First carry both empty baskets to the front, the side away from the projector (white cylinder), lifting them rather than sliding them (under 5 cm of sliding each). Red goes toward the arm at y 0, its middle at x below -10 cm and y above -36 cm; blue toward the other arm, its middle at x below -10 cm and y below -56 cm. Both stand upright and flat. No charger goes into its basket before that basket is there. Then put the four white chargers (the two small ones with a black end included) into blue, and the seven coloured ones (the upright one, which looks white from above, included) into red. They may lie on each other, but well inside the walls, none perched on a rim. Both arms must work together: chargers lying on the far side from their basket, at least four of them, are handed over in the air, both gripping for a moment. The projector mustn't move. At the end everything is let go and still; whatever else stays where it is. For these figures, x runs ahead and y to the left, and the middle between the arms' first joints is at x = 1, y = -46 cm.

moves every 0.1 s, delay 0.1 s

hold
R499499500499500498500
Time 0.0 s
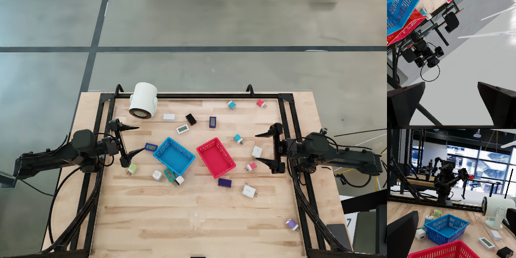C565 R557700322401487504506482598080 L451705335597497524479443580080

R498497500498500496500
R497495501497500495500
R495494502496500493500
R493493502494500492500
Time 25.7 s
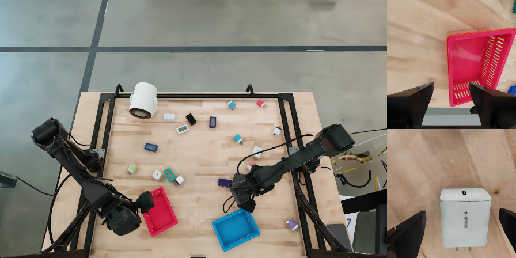C565 R558753291501600500542499591061 L449738268535593491586471542053

R501502500500500499460
R500500500500500500461
R501495501500500500461
R501490501500500500461
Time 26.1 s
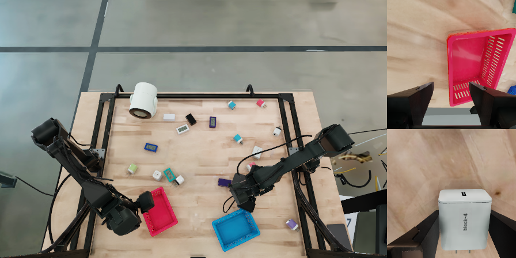C565 R559753291501600500542499591040 L449738268535593491586471542053

R501486500
R500486500
R500486500
R500486500
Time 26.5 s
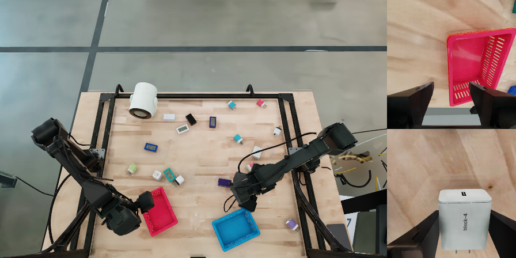C565 R559748291501600500542499591040 L449738268535593491586471542053

R500486500
R500486500
R501486500
R501486500
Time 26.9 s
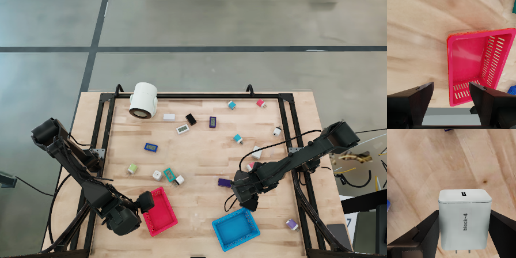C565 R559743291501600500542499591040 L449738268535593491586471542053

R500486500
R500486501
R500486500
R500486500
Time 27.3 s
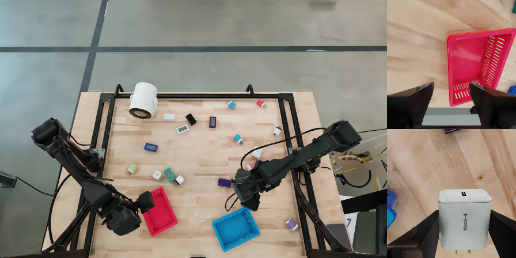C565 R559737291501600500542499591040 L449738268535593491586471542053

R500491500
R500496500
hold
hold
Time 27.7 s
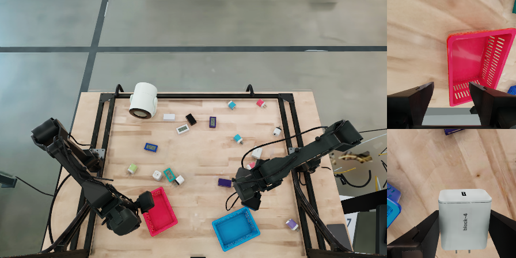C565 R559734291501600500542499591040 L449738268535593491586471542053

R497499496500497500490
R490497485500488500490
R482495470501477500490
R477495457501468500490
R476497448501463500490
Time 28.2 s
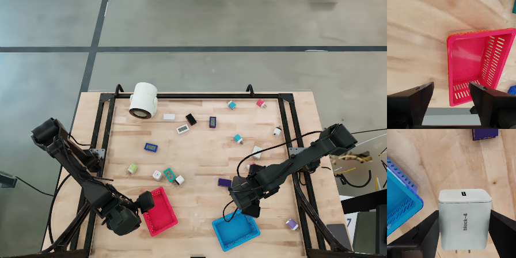C565 R554733283501600500522499598040 L449738268535593491586471542053

R479500445501462500490
R485503446500464501490
R490505456500471501490
R495504472500482500490
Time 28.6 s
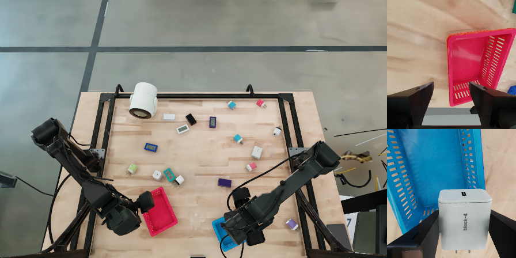C565 R547734262500600501472500596040 L449738268535593491586471542053

R498502489501493500490
hold
hold
hold
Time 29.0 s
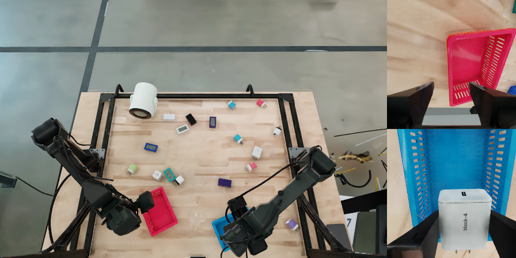C565 R546735258500600501461499592040 L449738268535593491586471542053

hold
R500505500
R500510500
R500513500
R500513500
R500513500
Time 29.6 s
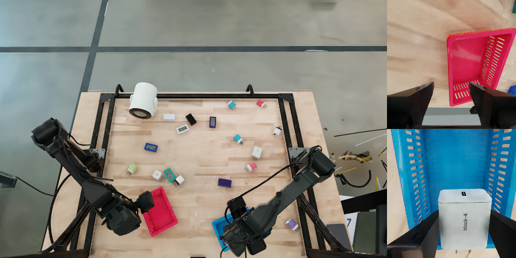C565 R546738258500600501462499592040 L449738268535593491586471542053

R501514500
R500513500
R500513500
R500514500
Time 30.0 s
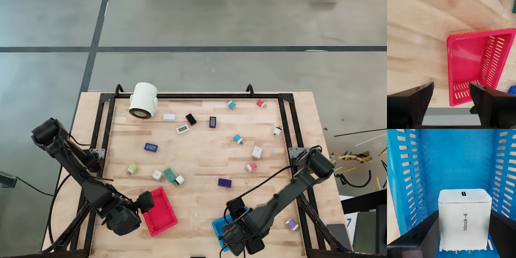C565 R546743258500600501462499592040 L449738268535593491586471542053

R500514500
R500513500
R500513500
R500513500
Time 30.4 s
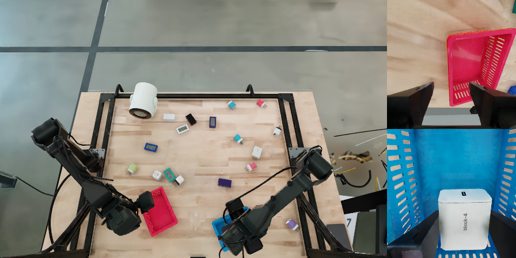C565 R546748258500600501462499592040 L449738268535593491586471542053

R500513500
R500509500500500500514
R501504501500500500509
R501496501500500499508
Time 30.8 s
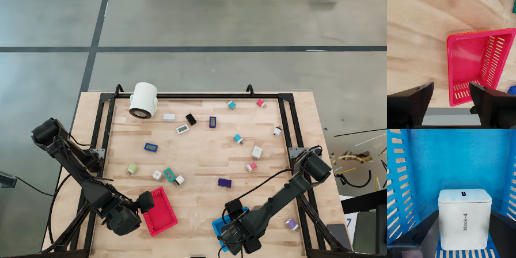C565 R546753258500600501462499592044 L449738268535593491586471542053

R501490501
R500486500
R500486500
R500486500
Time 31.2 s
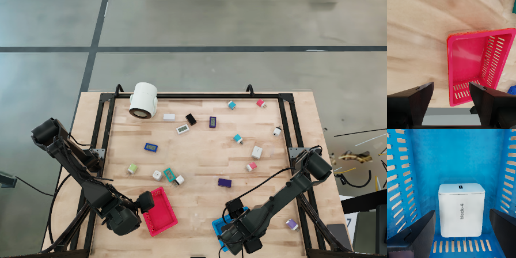C565 R546749258501600501462499592049 L449738268535593491586471542053

R500486500
R500486501
R500485500
R501486500
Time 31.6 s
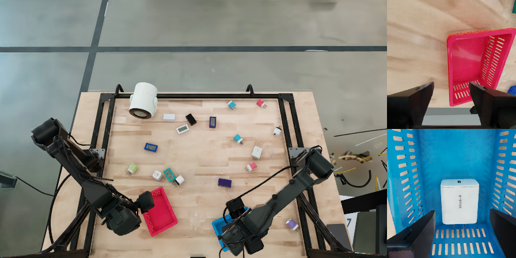C565 R546743258501600501462499592049 L449738268535593491586471542053

R500486500
R500487501500500500506
R500486500500500501506
R500492500
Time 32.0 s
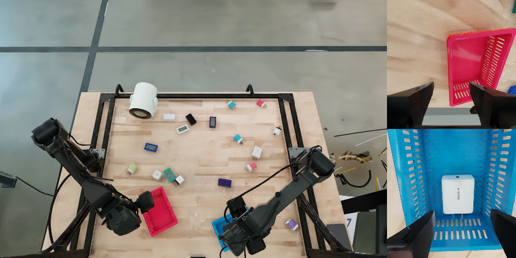C565 R546738258501600501462499592052 L449738268535593491586471542053

R501497500
hold
hold
hold
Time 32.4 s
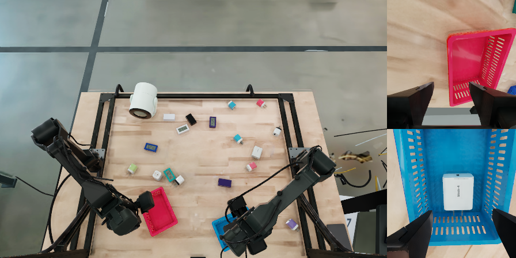C565 R546736258501600501462499592054 L449738268535593491586471542053

hold
R500500500500499499500
R502500500500497499500
R504500500499494499500
R507500502498491497500
R509499502498489497500
R511500502498487497500
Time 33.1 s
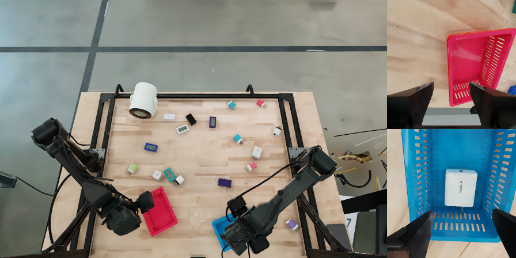C565 R548736258503600499454502589054 L449738268535593491586471542053

R513500502497484496500
R514499503496482496500
R516499503495480496500
R517499503494479496500
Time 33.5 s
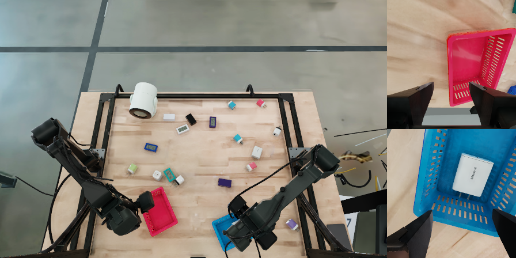C565 R554735259509600495436509576054 L449738268535593491586471542053

R519499503493478496500
R520499503492476496500
R521499503492475496500
R521498503491475497500
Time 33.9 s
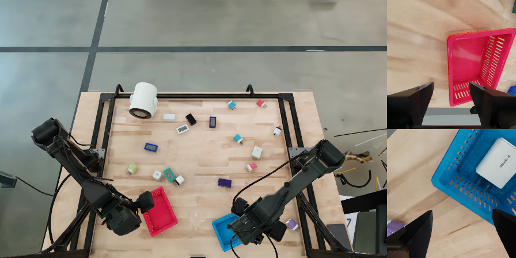C565 R562735261517598489416520551054 L449738268535593491586471542053

R522498503490475497500
R522498504489474497500
R522498503488474498500
R522498503487475499500
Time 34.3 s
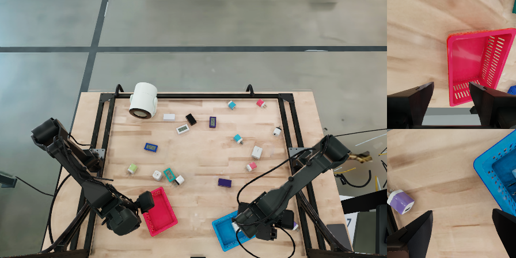C565 R570733263526595481406529516054 L449738268535593491586471542053

R522497503487475499500
R522497503486476500500
R521497503486477500500
R520497503486478501500
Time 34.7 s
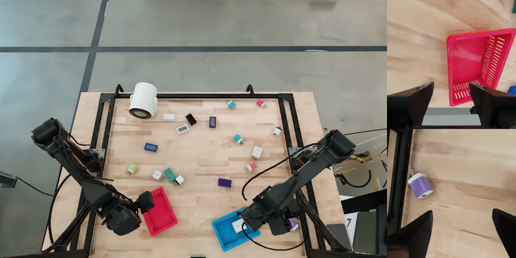C565 R578732264535590473407529478054 L449738268535593491586471542053

R519497503486479501500
R518497502486480501500
R517497502486482502500
R516497502487484502500
